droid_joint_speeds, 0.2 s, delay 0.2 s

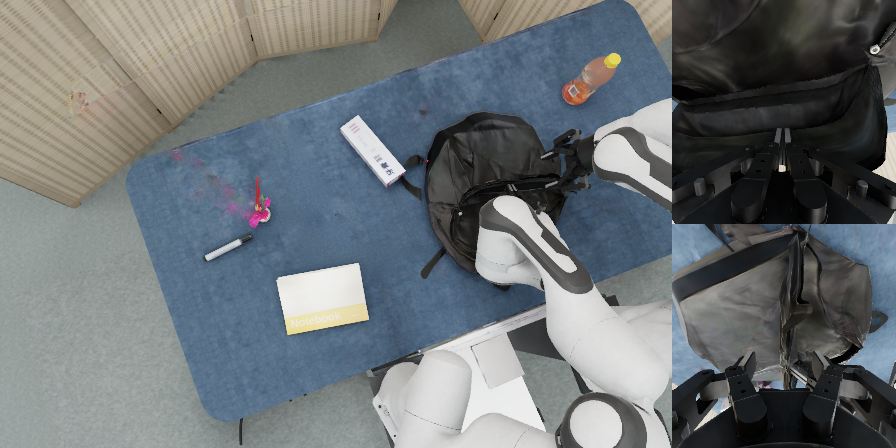R joints 3 -17 -8 -155 32 134 31, 396 -212 196, 5 42 -91, -97 25 6, 59. L joints 55 -42 -98 -151 42 202 51, 385 -129 145, 65 -22 -73, 36 93 3, 1. Camera 248 360 1383, 15 -5 -99, -31 -95 0

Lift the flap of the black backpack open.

[-0.01, 0.01, 0.02, 0.00, -0.03, 0.03, 0.08, 0.30, 0.03, 0.02, -0.01, -0.01, 0.00, 0.04, 0.03, 1.00]
